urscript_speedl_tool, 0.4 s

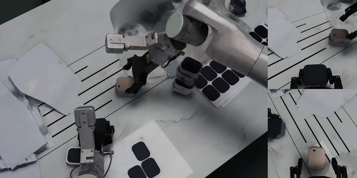R -14 788 420, -54 84 -5, -9 -1 100, 69. L -104 823 282, -4 59 81, 99 -5 8, 58. Camera 864, 0 90 44, 100 0 0

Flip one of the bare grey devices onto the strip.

speedl(in_tool([0.000, 0.000, 0.000, 0.00, 0.00, 0.00]), a=5) # right
rq_move(0) # right
speedl(in_tool([-0.015, -0.005, 0.015, 0.09, -0.03, 0.08]), a=5) # left
rq_move(196) # left
